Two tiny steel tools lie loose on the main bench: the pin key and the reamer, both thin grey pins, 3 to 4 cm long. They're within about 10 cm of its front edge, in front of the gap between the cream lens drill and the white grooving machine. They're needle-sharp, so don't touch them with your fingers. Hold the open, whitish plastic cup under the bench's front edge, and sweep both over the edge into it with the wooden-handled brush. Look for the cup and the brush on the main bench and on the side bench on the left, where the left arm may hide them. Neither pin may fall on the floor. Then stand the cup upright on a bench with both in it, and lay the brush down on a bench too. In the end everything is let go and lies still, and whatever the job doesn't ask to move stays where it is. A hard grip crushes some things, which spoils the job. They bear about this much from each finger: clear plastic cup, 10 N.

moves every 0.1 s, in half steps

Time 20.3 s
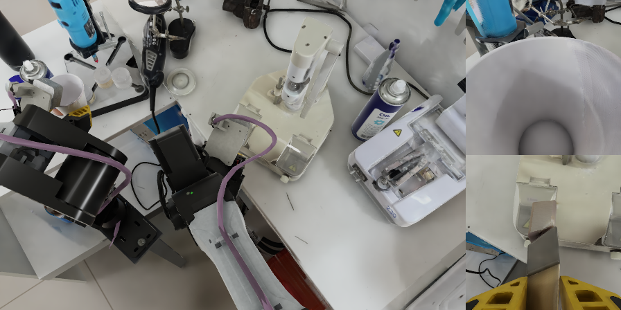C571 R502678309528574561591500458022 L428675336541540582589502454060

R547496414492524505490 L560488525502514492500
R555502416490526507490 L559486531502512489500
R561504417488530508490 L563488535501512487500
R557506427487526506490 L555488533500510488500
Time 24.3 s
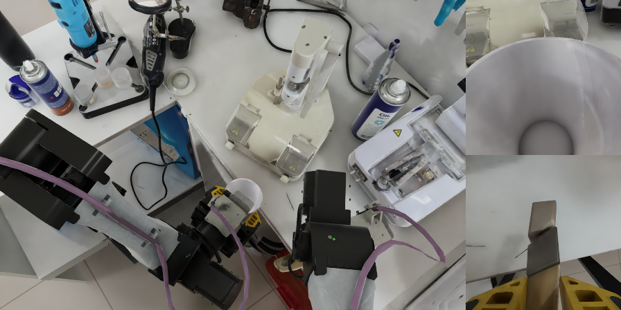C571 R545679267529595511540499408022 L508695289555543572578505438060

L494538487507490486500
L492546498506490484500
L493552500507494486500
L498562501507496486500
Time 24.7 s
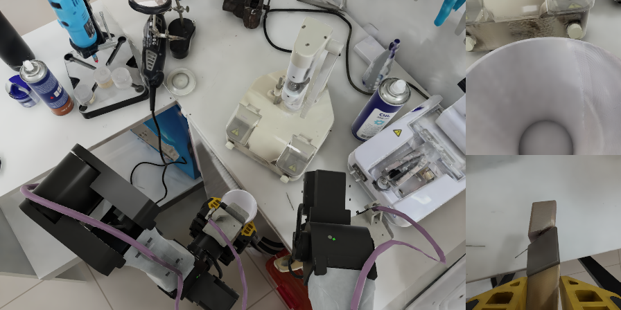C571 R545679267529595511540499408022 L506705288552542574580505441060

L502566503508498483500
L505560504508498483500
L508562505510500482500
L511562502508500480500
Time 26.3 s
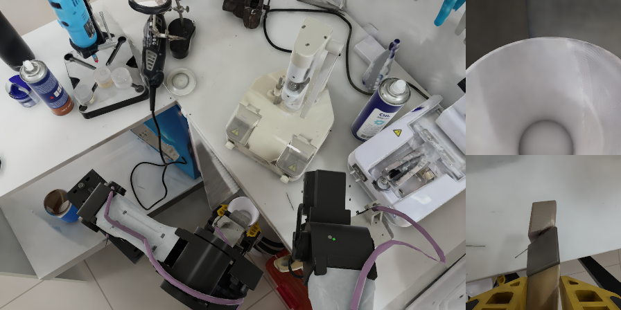C571 R545679267529595511540499408022 L511734292553533578583497444060

L499488527515496497500
L495490532516496499500
L494490535514494500500
L495490532514494500500
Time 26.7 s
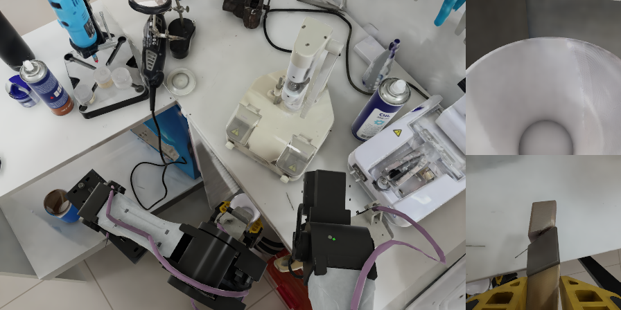C571 R545679267529595511540499408022 L512733294553532578583497445060

L493490526514496500500
L492492520513496501500
L488494518513498501500
L486494519513496501500
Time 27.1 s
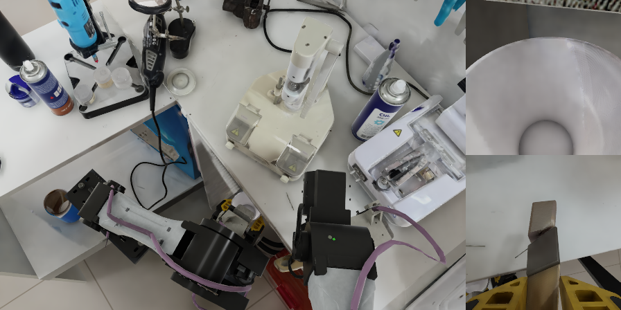C571 R545679267529595511540499408022 L513733295553532579583498445060

L485494517513496501500
L485496517513496501500
L487496516510496501500
L490494511507496500500
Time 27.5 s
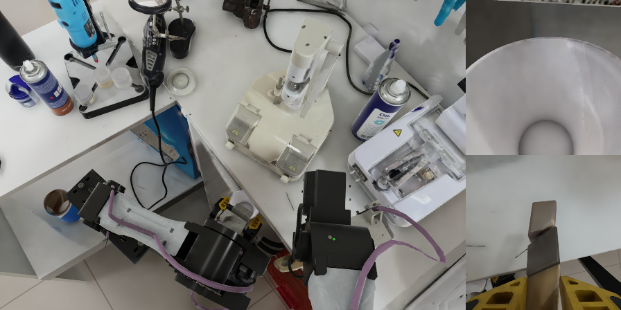C571 R545679267529595511540499408022 L511733297552529581584501446060

L496494505
L500496500
hold
hold
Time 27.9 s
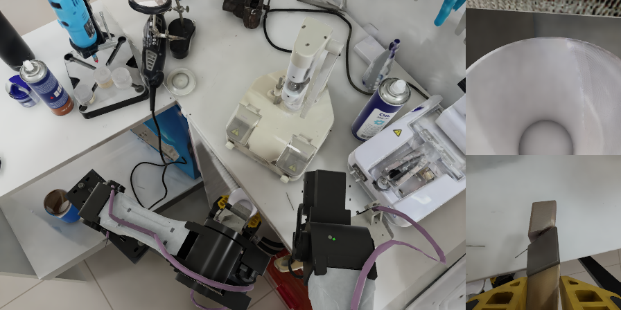C571 R545679267529595511540499408022 L511732298551527582585501447060

hold
hold
L503500498
L505500497
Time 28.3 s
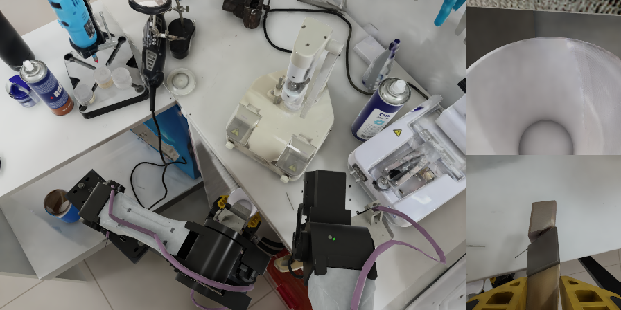C571 R545679267529595511540499408022 L511732298551527582585501447060

L503500498
L503500498
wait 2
R488506525501514504490 L505494492500498500500
R476514551503526508490 L506490487500494500500
R472516564503530508490 L506486487500494500500
R464514576505534511490 L497488495
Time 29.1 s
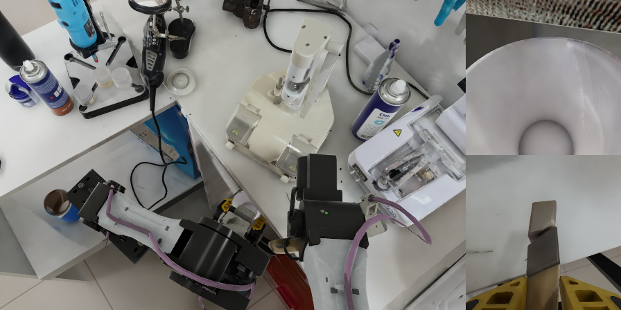C571 R543682272528596506530498405022 L514731296550528582586498449060

R461512583509538513490 L488494503505496504500
R464510576508536512490 L484498508506498506500
R461514576508538512490 L491498504
R458516575506540513490 L493496504
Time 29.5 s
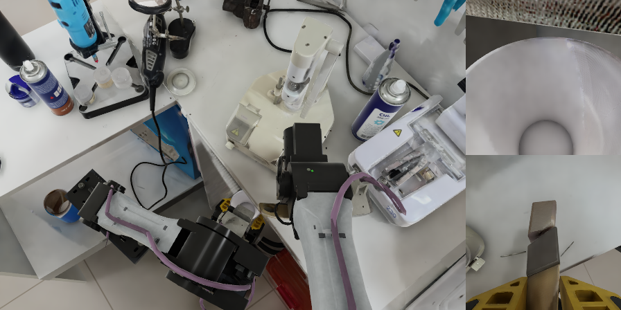C571 R539684284524597505513502401022 L512731296548528583586500450060

R461514568506536513490 L497496502
R463522560503536515490
R464526555503534515490
R470532541500526514490
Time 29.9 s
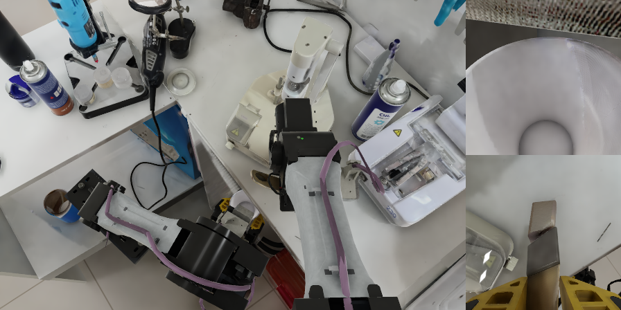C571 R535687293520598504498504400022 L512731296548527583587500450060

R473538525500516514490
R472534509499508510490
R470530505500504507490
R467532500497502507490
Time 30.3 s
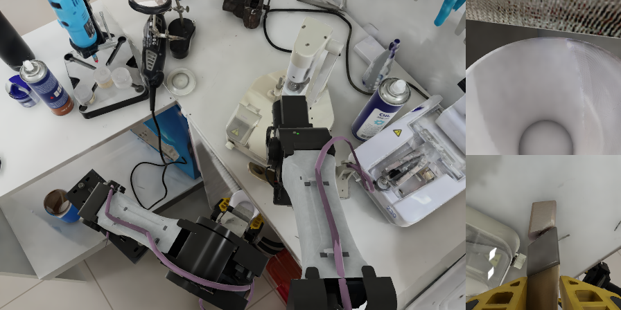C571 R532691297515599504491506401022 L512731296548527583587501450060

R466534499496500505490
R465534497496500505490
R463532498496500505490
R457526497496500505490
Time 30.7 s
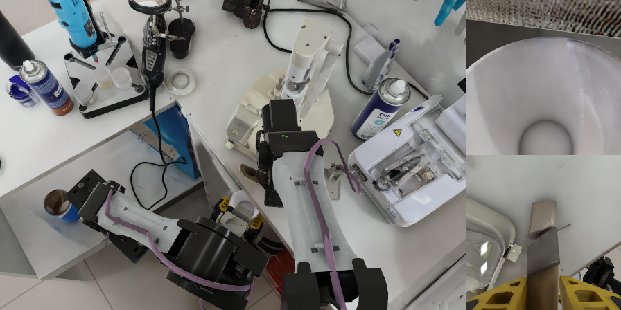C571 R528694297513599505491506401022 L512731296548527583587501450060

R451520498496500505490
R446518497494500506490
R445518496493500507490
R443518497493502507490
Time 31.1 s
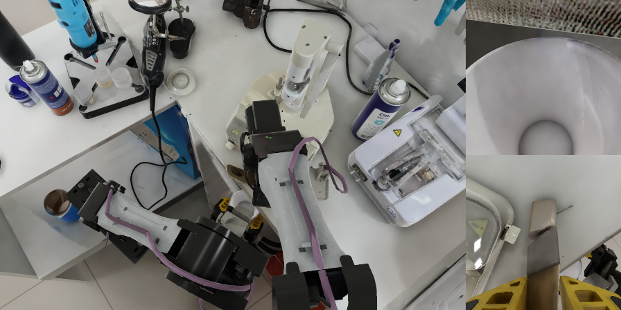C571 R523694297514599506491507401022 L512731296548527583586501450060

R440516496493502507490
R436516494492502510490
R438516493492502510490
R440516492491502508490
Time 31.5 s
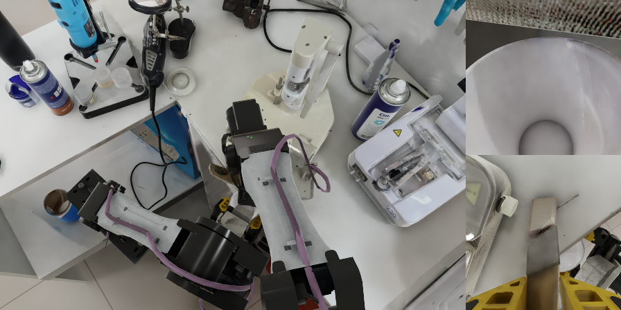C571 R517694298512599506491508401022 L512731296548527583586501450060

R440516492491502508490
R440516492491500508490
R439514490491502508490
R441514491491502508490
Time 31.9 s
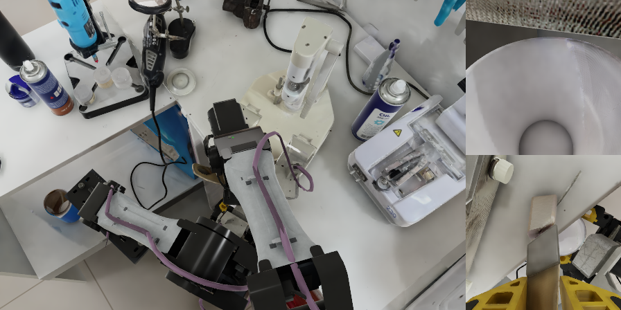C571 R510694298511599507491508401022 L512731296548527583586501450060

R443514490490502507490
R447514489490502507490
R447514489490500507490
R449514488490500507490
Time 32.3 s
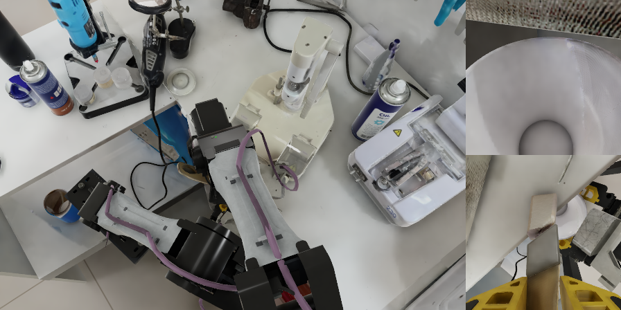C571 R504694299509599507491508401022 L512731296548527583586501450060

R447514489490500507490
R459496489491502504490
R470478486489502502490
R486462485490500499490
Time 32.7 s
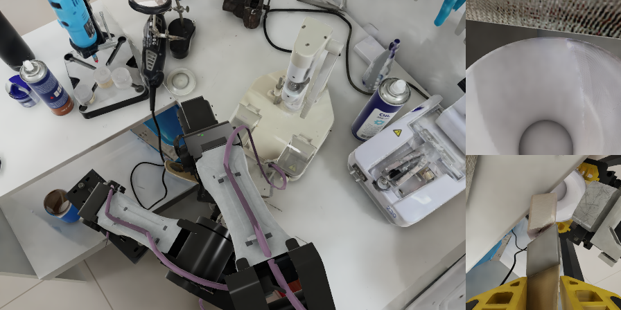C571 R498692299506600506490507401022 L512731296548527583586501450060

R501456483491500497490
R533462474490496492490
R560464468491494489490
R563466468493492490490
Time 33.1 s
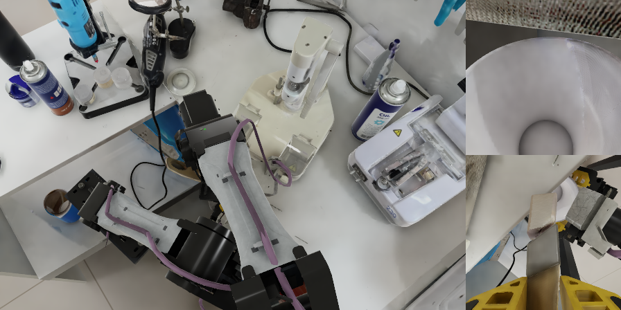C571 R501687298507600505491505401022 L512731296548527583586501450060

R578470466496490486490
R581478459495486484490
R570484461493486486490
R574486456496484486490
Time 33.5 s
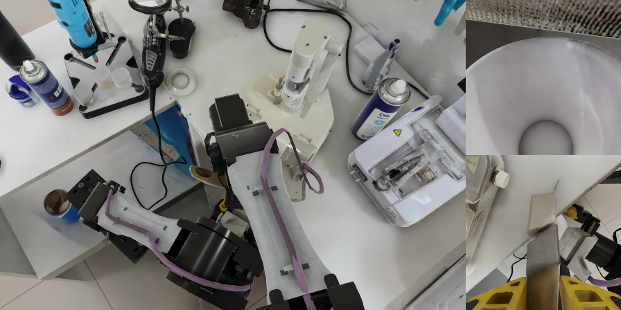C571 R512684294511599505494505400022 L512731296548527583586501450060

R574488452496482486490
R569492452497482488490
R569492455500480488490
R569496455501478490490
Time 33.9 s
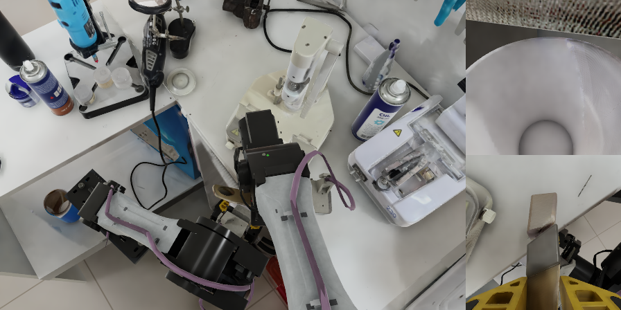C571 R523683286514599504500504400022 L512731296548527583586501450060

R564498456501480490490
R567498456502480489490
R565498460502478489490
R563500461500478488490
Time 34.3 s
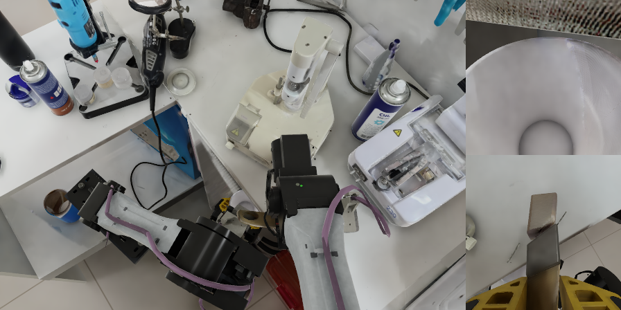C571 R532684278515599505505505400022 L512731296548527583586500450060

R544498476501482490490
R536498481499484491490
R531500482500486493490
R535500480500488493490
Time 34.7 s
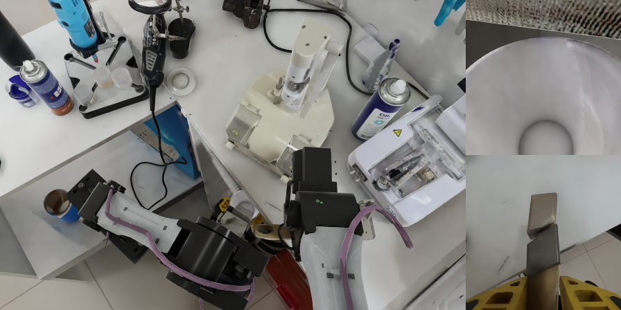C571 R539684274517598507511505401022 L512731296548527583586500450060

R531498482500488493490
R526496488500488493490
R522498490500490493490
R521500489498492494490
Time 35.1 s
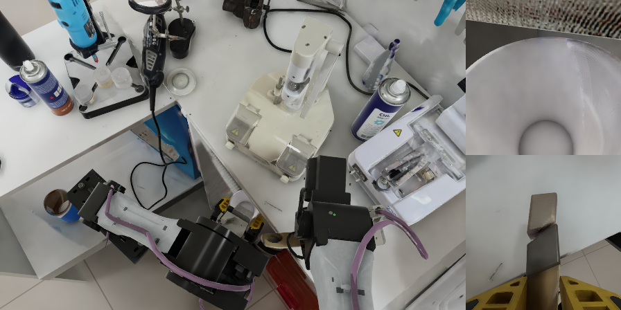C571 R542684271518598508515505401022 L512731296548527583586500450060

R521500489498492494490
R521498489498492494490
R516498492498492494490
R511498495499494496490
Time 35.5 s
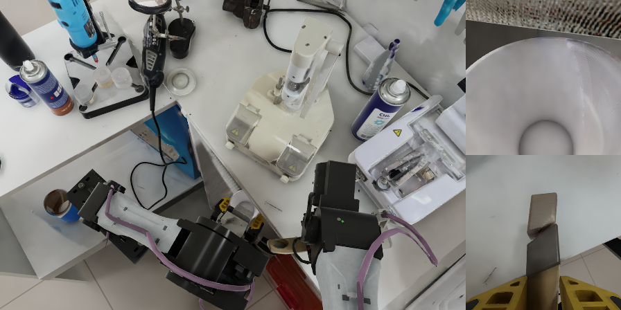C571 R544684270518598508516505401022 L512731296548527583586500450060

R506498498499496496490
R506500498
R504498499
R504498499
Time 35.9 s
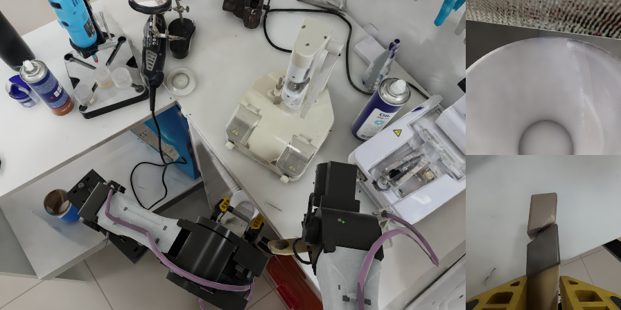C571 R545684270519598508517505402022 L512731296548527583586500450060

R504498499
hold
hold
hold
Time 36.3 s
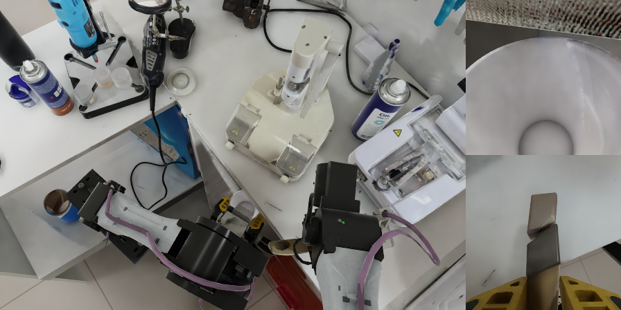C571 R545683270520598508518505402022 L512731296548527583586500450060

hold
hold
R480502525498500511490 L507500488500506500500
R462504548497498521490 L515500478500514500500
R460504552496500524490 L516502477500514500500
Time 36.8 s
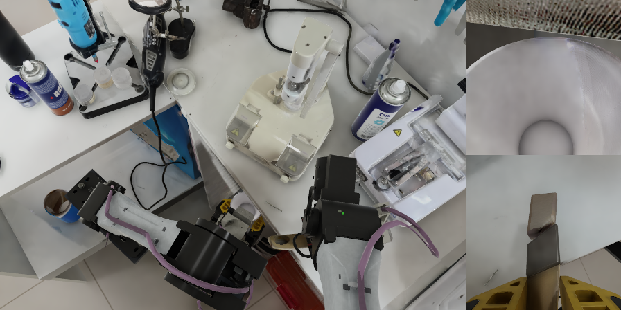C571 R544684273518598507518503402022 L513730295551527582585501447060

R447504561496500531490 L520502475498518501500
R437502565495502537490 L522506471498520501500
R443502556495502532490 L517508475498518501500
R436504556494502535490 L512512482499512503500
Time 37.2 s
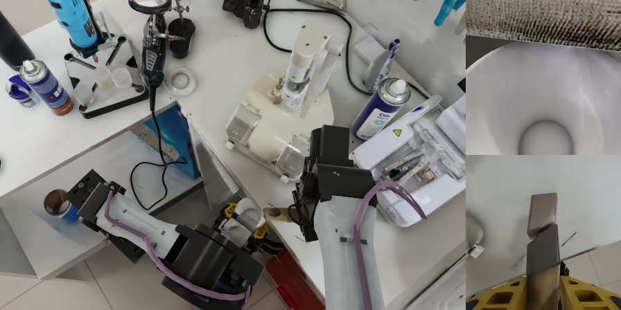C571 R539685283506600506519505402022 L516729291558526577580500440060

R432506554492502539490 L506514491499506503500
R441504546493502533490 L501514497
R446512535493502529490 L497516499
R450518518491502527490 L497516499
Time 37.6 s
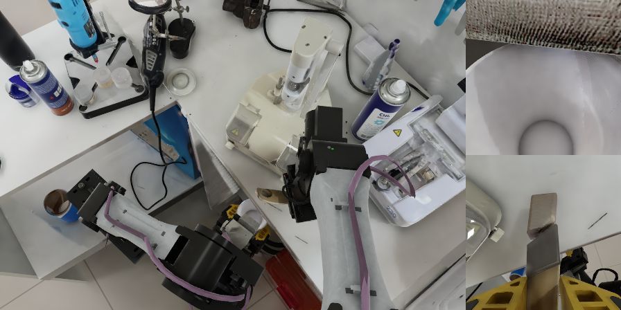C571 R533686290495600505518505402022 L516729291559526577580500439060

R454524513493502522490 L497516499
R458530506493502519490 L497514499
R461526502495502515490 L499510498
R463528498496502512490 L502504499
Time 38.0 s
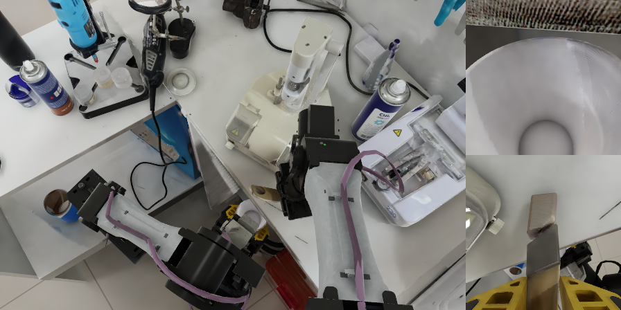C571 R529689291489599503518505402022 L516731291559527576579501439060

R462532496496502512490
R462532496495504510490
R461528495495504510490
R459526496495504510490
